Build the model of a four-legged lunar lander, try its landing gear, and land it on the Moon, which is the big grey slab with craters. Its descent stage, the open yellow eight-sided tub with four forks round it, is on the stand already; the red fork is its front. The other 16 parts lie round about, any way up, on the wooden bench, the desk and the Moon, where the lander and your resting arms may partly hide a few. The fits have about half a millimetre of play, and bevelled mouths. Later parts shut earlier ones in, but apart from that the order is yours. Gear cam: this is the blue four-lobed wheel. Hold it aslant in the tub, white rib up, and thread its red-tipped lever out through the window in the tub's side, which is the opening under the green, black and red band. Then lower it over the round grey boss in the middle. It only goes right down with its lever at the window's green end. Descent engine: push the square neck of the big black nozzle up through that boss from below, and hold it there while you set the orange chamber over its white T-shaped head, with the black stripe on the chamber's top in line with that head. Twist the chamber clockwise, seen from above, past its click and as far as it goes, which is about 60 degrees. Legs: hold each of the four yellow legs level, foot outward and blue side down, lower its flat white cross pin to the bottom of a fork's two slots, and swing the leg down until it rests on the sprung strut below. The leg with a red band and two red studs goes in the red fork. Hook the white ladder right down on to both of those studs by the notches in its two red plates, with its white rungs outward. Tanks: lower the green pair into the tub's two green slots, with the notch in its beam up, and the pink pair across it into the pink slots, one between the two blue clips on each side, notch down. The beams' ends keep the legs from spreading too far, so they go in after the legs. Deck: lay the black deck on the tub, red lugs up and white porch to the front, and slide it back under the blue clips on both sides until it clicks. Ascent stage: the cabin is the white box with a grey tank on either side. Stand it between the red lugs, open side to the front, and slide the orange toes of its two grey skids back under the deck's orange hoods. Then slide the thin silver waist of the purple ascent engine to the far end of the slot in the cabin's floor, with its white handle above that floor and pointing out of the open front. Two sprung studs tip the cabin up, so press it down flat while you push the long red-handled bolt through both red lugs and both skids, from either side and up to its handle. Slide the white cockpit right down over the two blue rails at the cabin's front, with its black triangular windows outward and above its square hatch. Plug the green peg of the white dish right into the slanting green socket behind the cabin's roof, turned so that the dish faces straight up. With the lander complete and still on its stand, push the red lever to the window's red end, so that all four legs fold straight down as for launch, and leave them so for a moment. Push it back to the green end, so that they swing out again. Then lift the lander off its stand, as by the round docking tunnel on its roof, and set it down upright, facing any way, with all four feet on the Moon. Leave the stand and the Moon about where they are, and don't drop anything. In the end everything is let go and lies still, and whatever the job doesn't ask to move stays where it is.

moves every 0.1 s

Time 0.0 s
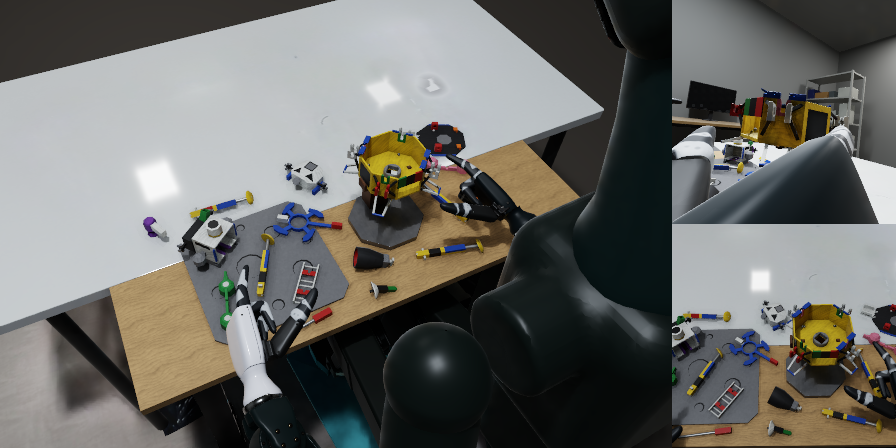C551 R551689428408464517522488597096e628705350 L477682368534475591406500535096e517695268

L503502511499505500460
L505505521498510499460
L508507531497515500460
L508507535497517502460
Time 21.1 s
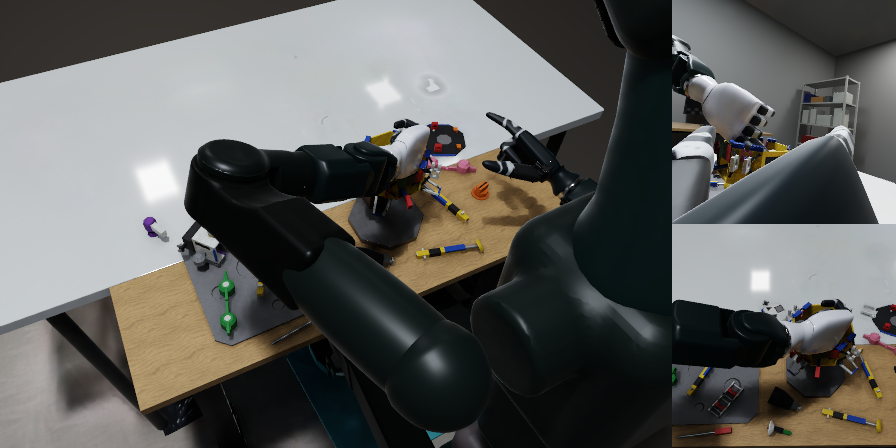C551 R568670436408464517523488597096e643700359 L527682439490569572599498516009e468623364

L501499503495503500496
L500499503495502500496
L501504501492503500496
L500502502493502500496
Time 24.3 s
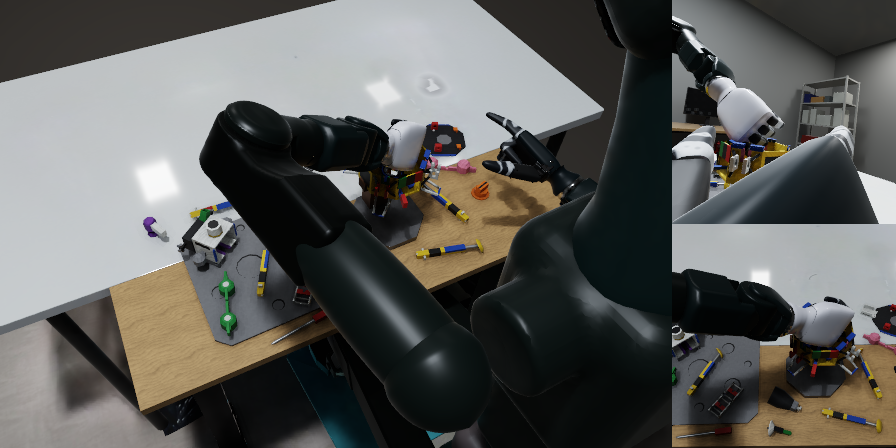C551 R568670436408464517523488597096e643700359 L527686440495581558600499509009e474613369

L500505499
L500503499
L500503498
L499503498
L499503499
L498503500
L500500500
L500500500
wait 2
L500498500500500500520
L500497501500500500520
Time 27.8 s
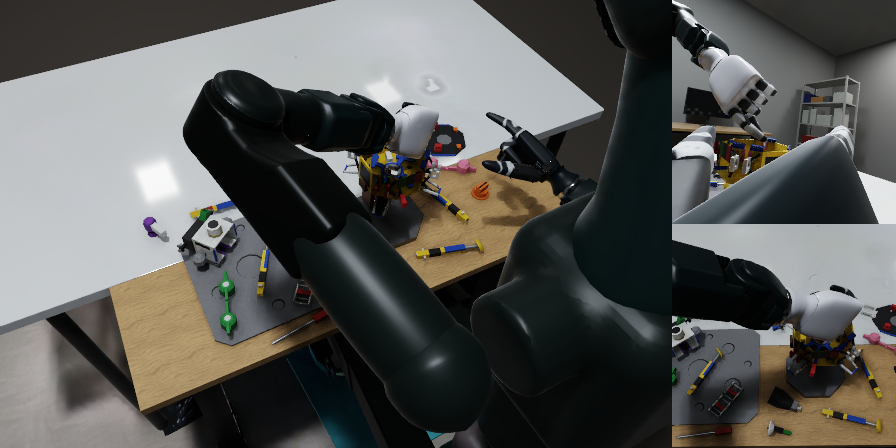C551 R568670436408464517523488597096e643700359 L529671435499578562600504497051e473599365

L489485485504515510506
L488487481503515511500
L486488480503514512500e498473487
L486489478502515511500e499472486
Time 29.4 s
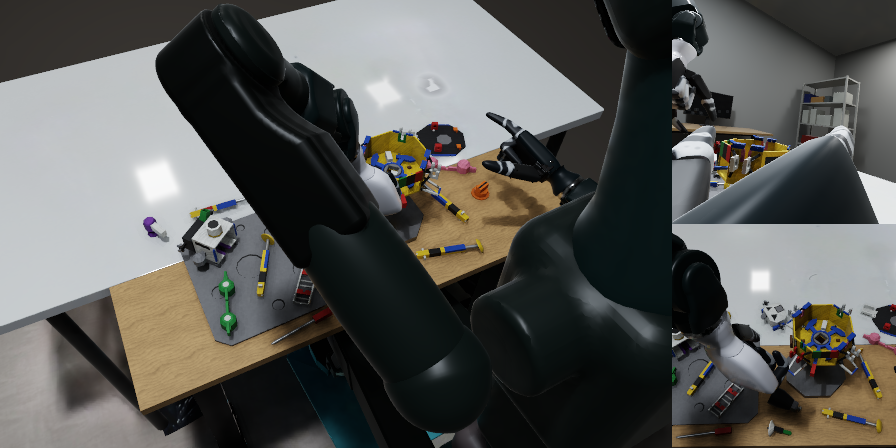C551 R568670436408464517523488597096e643700359 L510673401498583556547550428053e476576355

L491523487494512514500
L493524491495512513500
L494525493496513513500
L497528496496514513500
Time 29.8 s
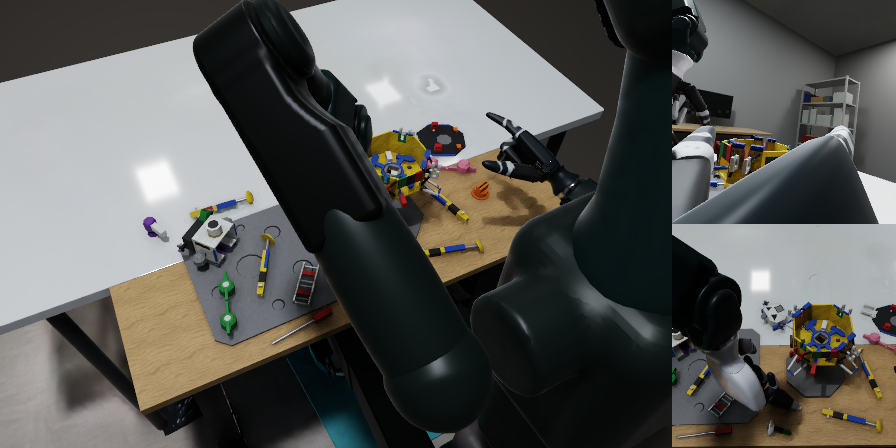C551 R568670436408464517523488597096e643700359 L507682398492585553524553419053e483578362

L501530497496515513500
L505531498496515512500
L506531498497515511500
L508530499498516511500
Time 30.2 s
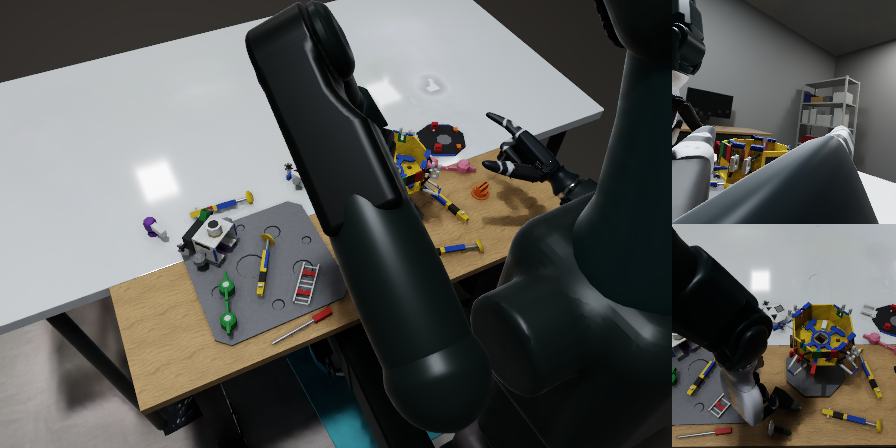C551 R568670436408464517523488597096e643700359 L508692398489585551498551414053e493584371

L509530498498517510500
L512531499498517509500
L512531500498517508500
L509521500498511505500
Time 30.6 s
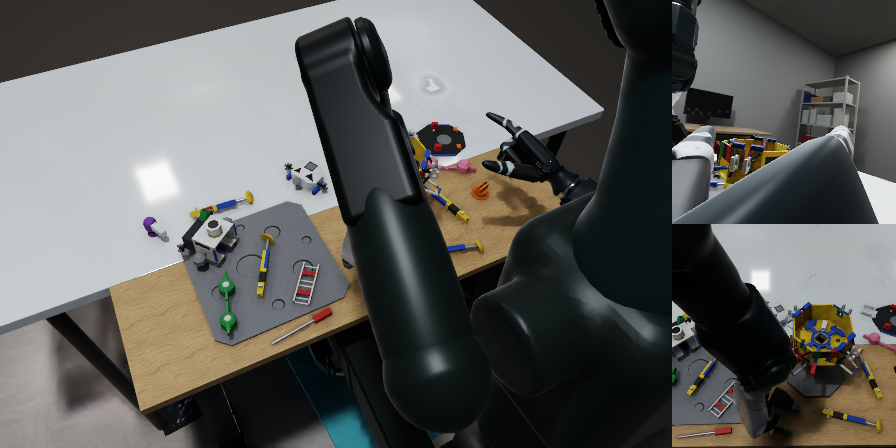C551 R568670436408464517523488597096e643700359 L512702397491585551474547416053e503592377

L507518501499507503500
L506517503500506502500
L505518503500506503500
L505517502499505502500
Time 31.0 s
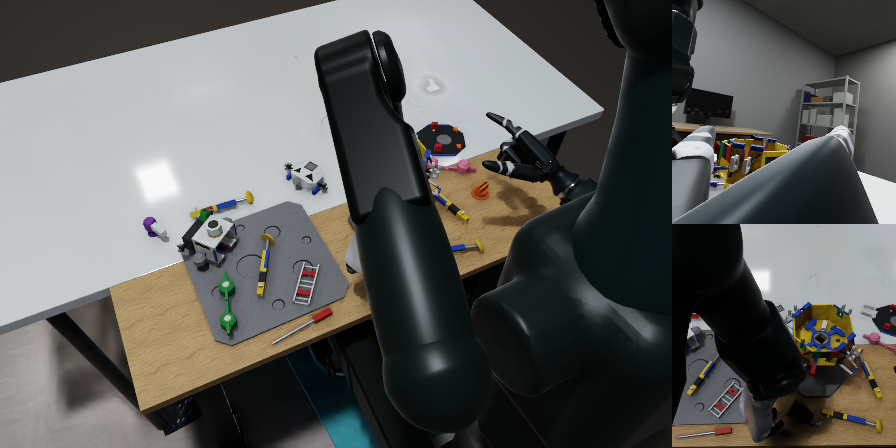C551 R568670436408464517523488597096e643700359 L514708398492585551466546418053e507597380

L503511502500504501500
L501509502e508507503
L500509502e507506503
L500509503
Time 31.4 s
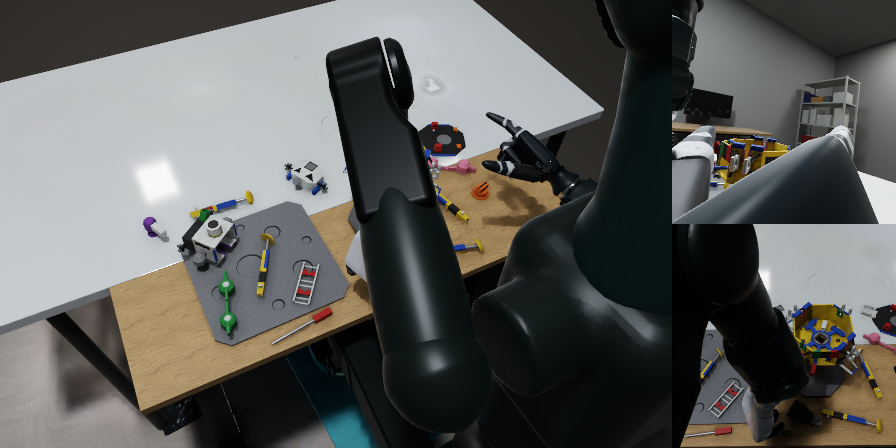C551 R568670436408464517523488597096e643700359 L514711399492585552463546419053e510599381

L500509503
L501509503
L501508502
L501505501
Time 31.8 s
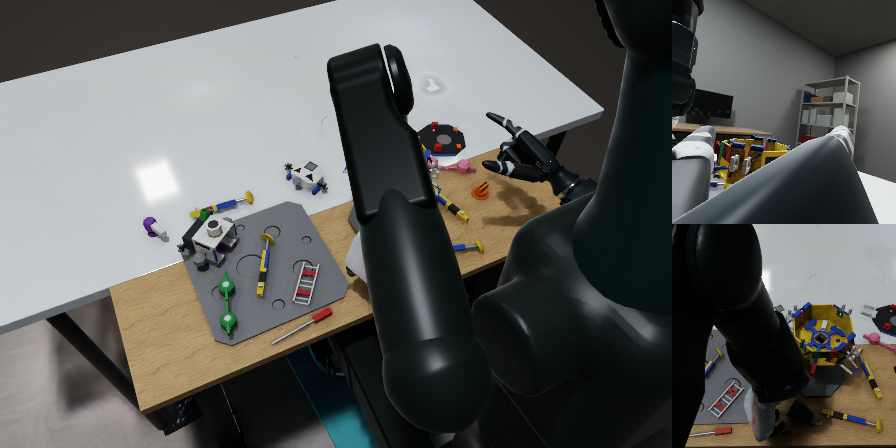C551 R568670436408464517523488597096e643700359 L514713400492585552464546419053e510602382

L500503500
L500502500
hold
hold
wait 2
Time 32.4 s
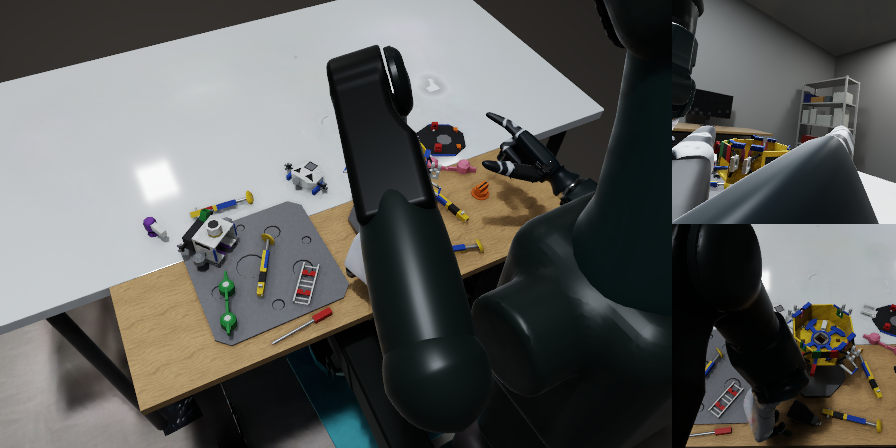C551 R568670436408464517523488597096e643700359 L514714400492585551464545419053e510602382

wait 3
L506492495
L512484490
L522481487500502500500
L526482490501503500500
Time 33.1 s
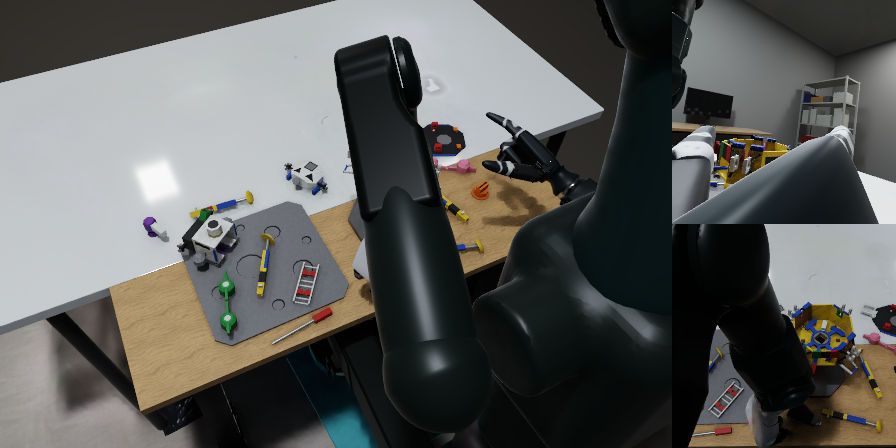C551 R568670436408464517523488597096e643700359 L519710396492585552463546419053e513598381

L522486492501503500500
L517497498501503500500e521495500
L514505502e520503502
L513508502500502501500
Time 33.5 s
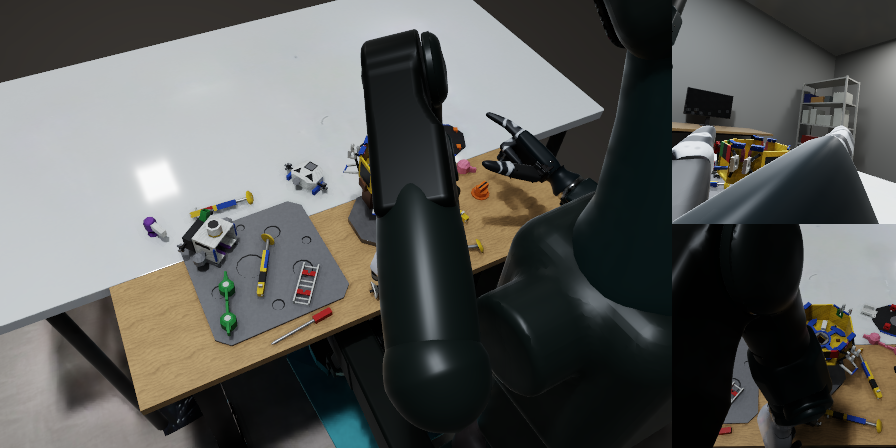C551 R568670436408464517523488597096e643700359 L526709395495585553460546421053e520597382

L510506502
L505507502
L501507501499500500500
L500508502
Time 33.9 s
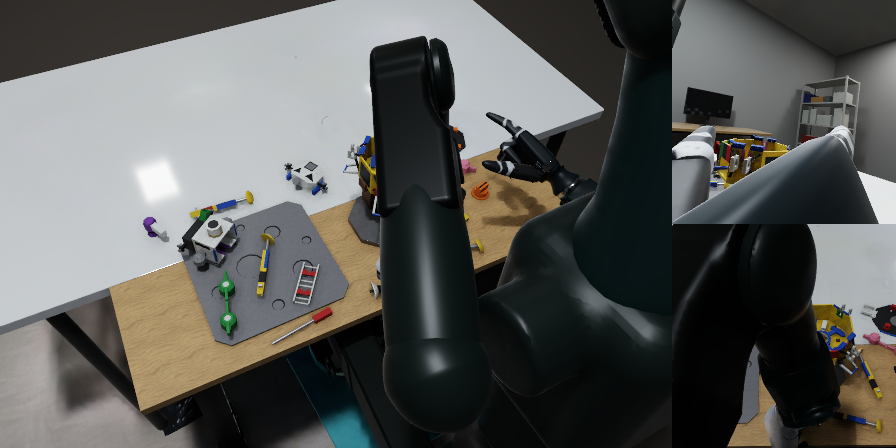C551 R568670436408464517523488597096e643700359 L528711397495585553459547422053e522600382

L499508501
L499508501
L499506500
L499503499
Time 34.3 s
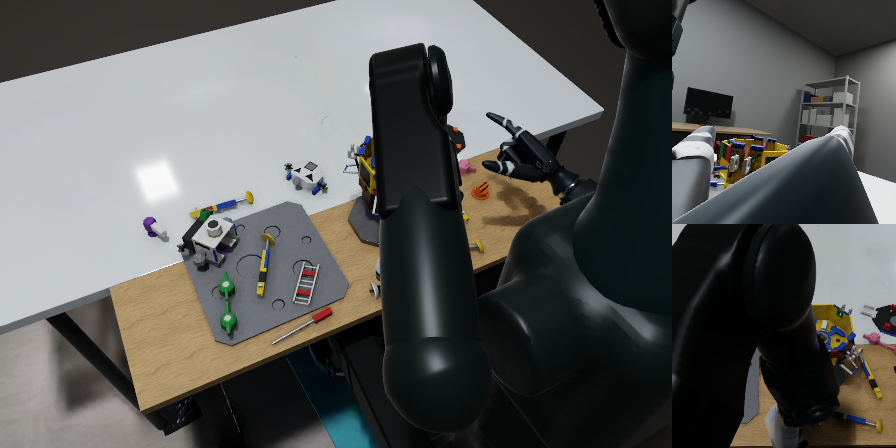C551 R568670436408464517523488597096e643700359 L528714398495585553460547422053e522602383

L499501498
hold
hold
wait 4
L500504502
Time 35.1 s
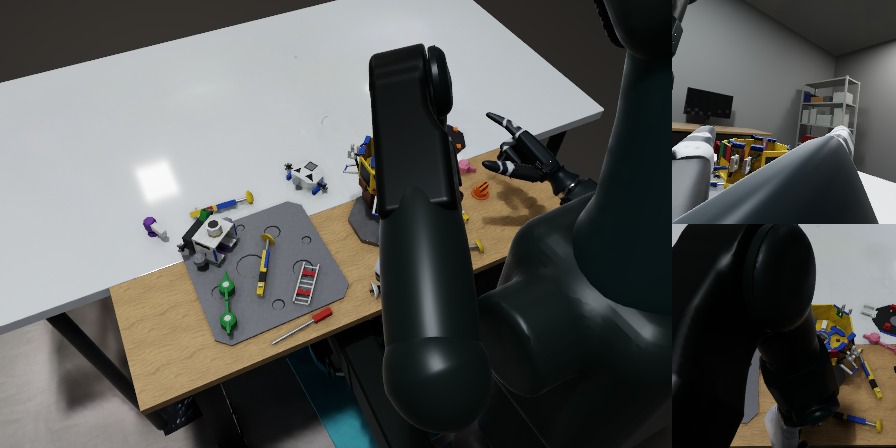C551 R568670436408464517523488597096e643700359 L528714398495585553459546421053e522602383

L499508505
L500510506
L500510506
L501507503
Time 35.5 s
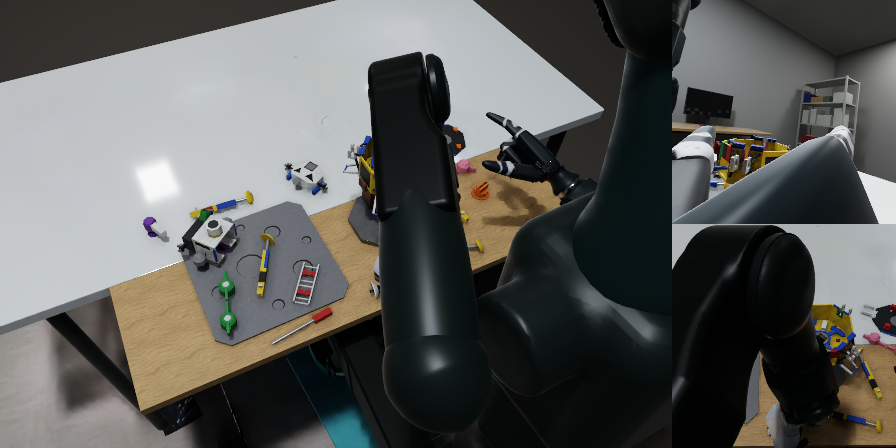C551 R568670436408464517523488597096e643700359 L528717399495585552459546421053e522605383

L500505503
L500506503
L500507505e494509501
L500507504e493510501
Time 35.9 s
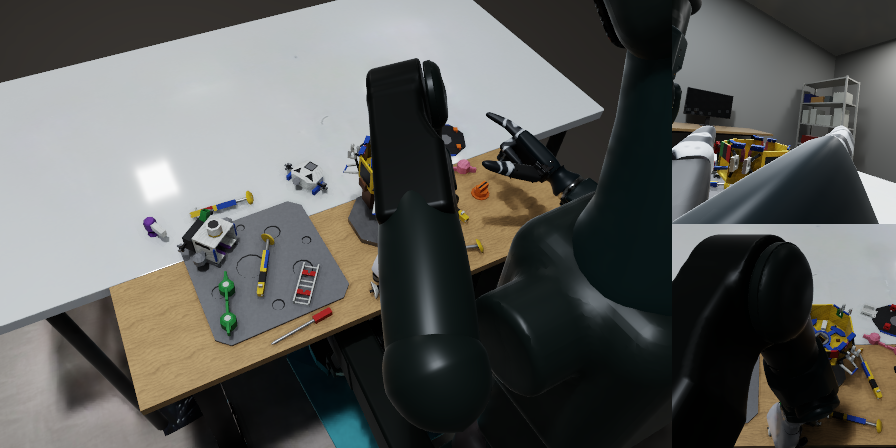C551 R568670436408464517523488597096e643700359 L527720401495585552458545421053e521608384

L501507503
L500504503
L500501502
hold
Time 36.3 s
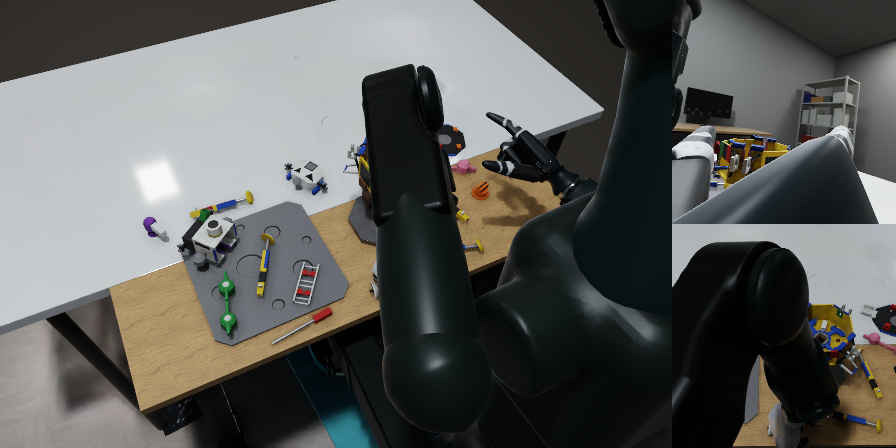C551 R568670436408464517523488597096e643700359 L527721401495585552459546421053e520610384

hold
L500499501500501500460
L500499501500501500460
L501500500500500500463
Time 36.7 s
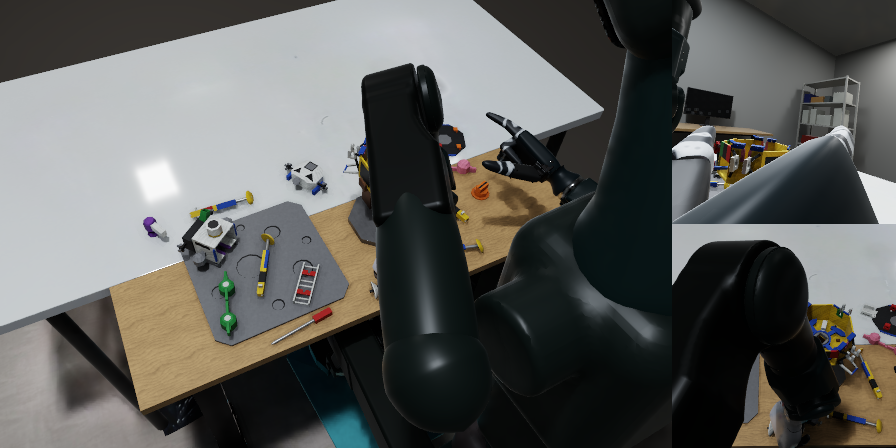C551 R568670436408464517523488597096e643700359 L528721403496585553458547422043e520610384

L500501498500500500463
L500500499500500500463
hold
hold
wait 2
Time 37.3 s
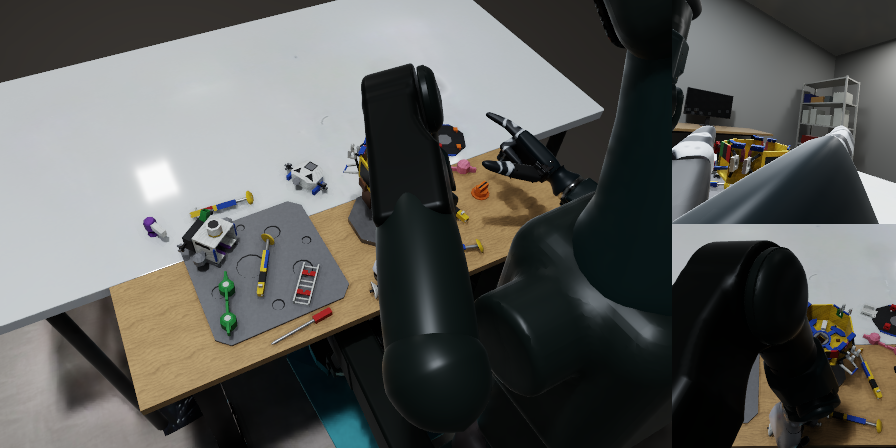C551 R568670436408464517523488597096e644700359 L528721402496585552458546422043e520609384

R501504502502494495460 L500487501500499500490
R501508504504487491460 L499475500500498499490
R505509510506486487460 L497472495497492498490
R507507513507487486474 L495475489494486496490
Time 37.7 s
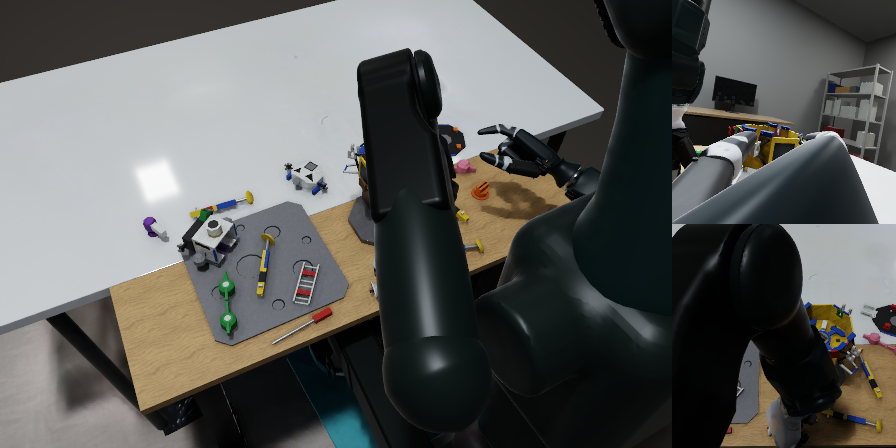C551 R568674437403474501506483598037e650696367 L527714399492587549466543417043e518603383

R507506512508487486486 L498481485492484495490
R507507512508488485500 L499485484492484494490
R508508514507489484500 L503486485492485493490
R509508514507489484500 L504485484491485492490
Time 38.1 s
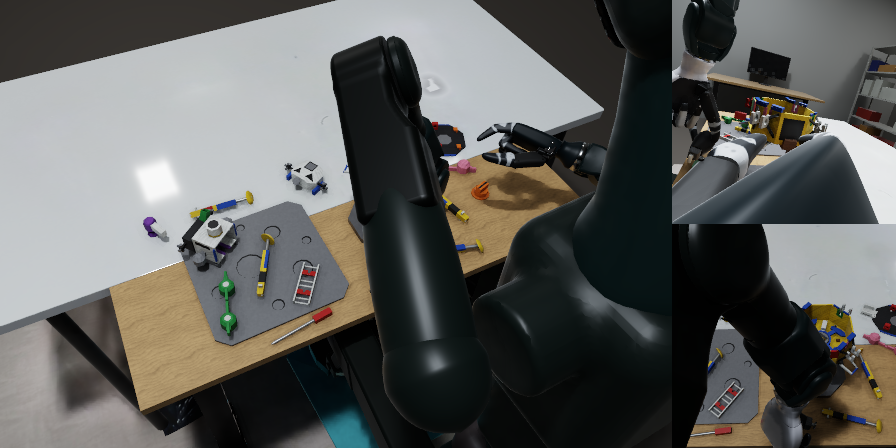C551 R570679439402495482484477596029e656688380 L527708392490593535489534407043e511599381

R511509515507490484500 L507484485491486492490
R512509515507491483500 L508483485492486491490
R514511516507493482500 L511482486492486491490
R517512517507495482500e506479522 L511482486491486490490
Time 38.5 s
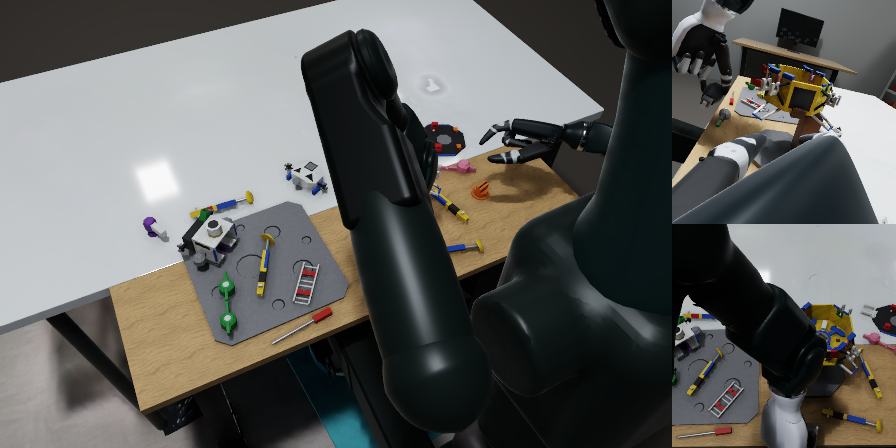C551 R574685443406519471467476591029e659679390 L530702385495598521512521403043e503596379

R521515518505497481500 L512483487491487490490
R523517517505498481500 L512485486490486490490e486495494
R523515516506498481500 L513486487490486490490e487496495
R523514515506497481500 L511486488491487491490
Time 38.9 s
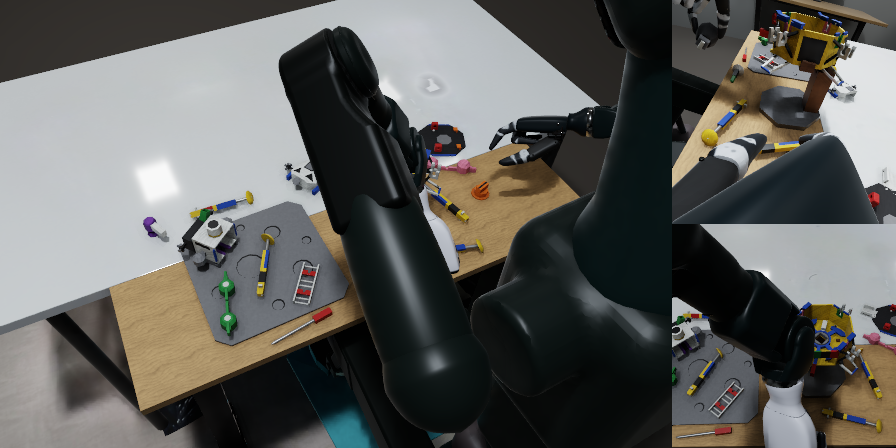C551 R582693448416544469458481589029e661672396 L535696379505600507533505406043e498594377

R516511513506496482500 L510486489491487491490
R510509512507495483500 L511487489490486491490
R500505510508493484500 L511488489489486491490
R494503508508492484500 L509489489489487491490
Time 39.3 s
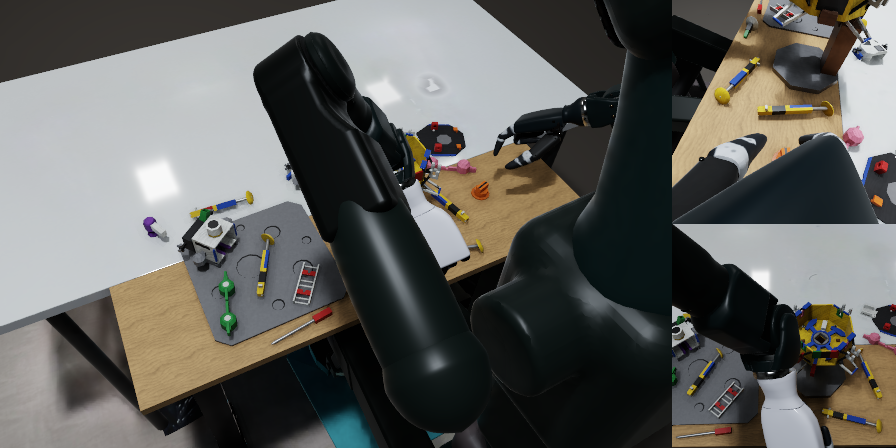C551 R585699451432566467447486583029e660666402 L539691375516598494550486415043e491595375

R491502510508493484500e489481522 L508490490489487492490
R492503512508495484500e489480522 L508491492489486492490
R497504515509498484500 L508491493489486492490
R500506516509499484500 L508492493489486493490
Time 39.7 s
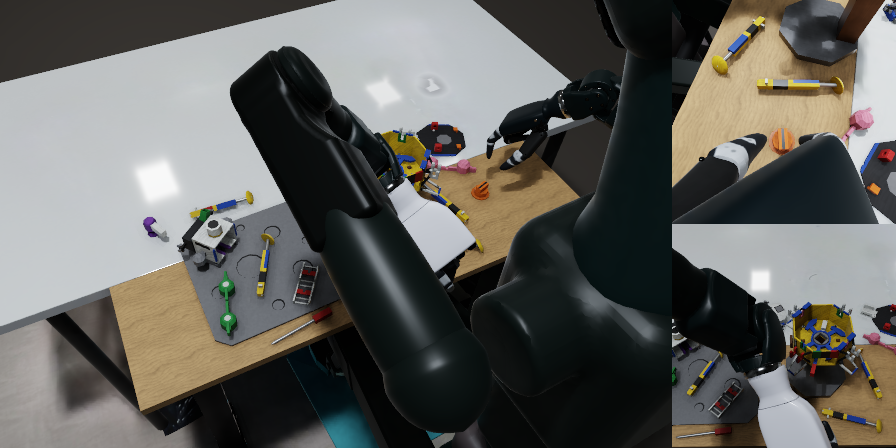C551 R585704455452583471439493579029e656662409 L543687372528594483563468429043e485598373

R498516509507500486500 L507492493488487493490
R495522505505501488500e489498508 L507492493488487493490
R492525497502500494500e493502503 L506493494487487493490
R494522496 L505494494487487493490
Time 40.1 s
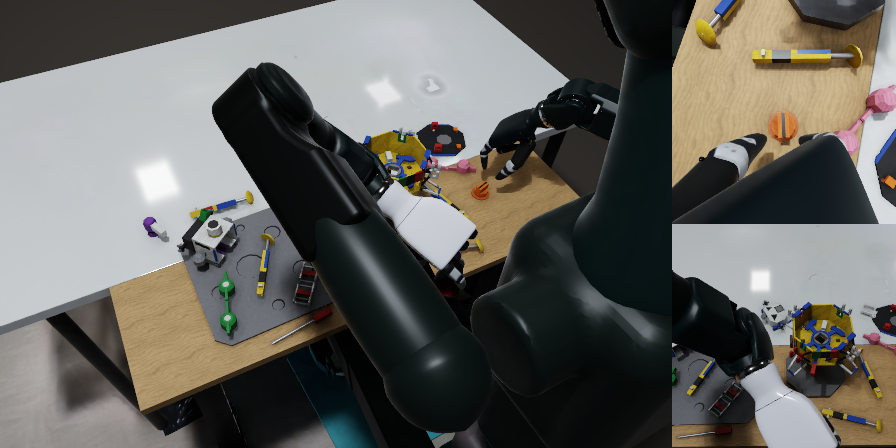C551 R584712456465590476439497579029e653661411 L546684369541587473571452449043e480602371

R497512498 L505495495487487493490
R500507498 L504495495487487494490
R500503499 L505495495487488493490
L506494496486488493490
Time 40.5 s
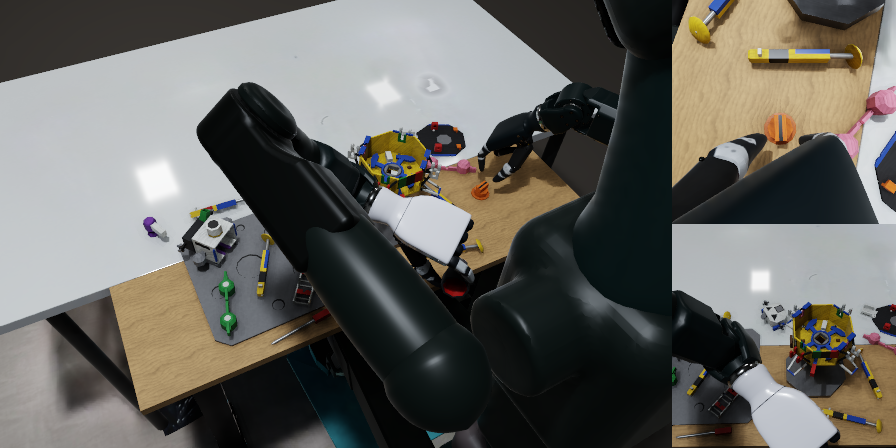C551 R583714456464590477439496579029e652662411 L548681368553578467573438472043e475607369

Re502493503 L506495498486487493490
Re503492503 L506495499487487493490
R502499501 L505495500487488493490
R501496504 L506495501487488493490e485522489
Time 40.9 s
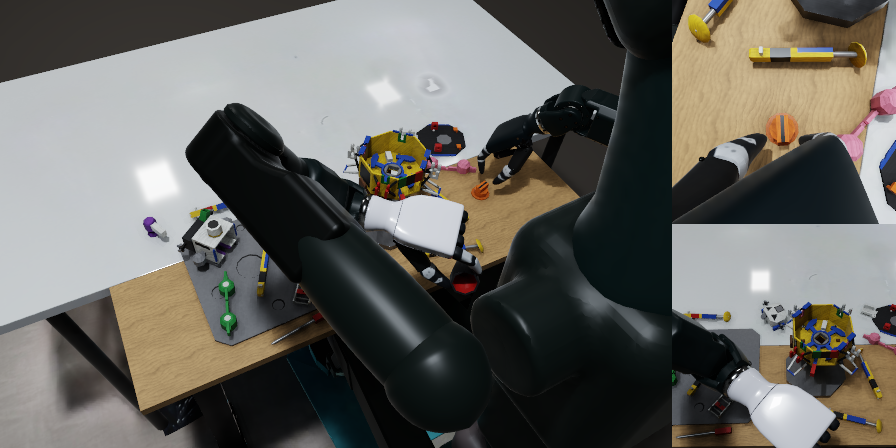C551 R583715455465591476439497579029e653661411 L551679369566566464570429497043e471613366

L506496503487487492490e484524488
L506496505487486492490
L505497504487487493490
L505497505487488493490
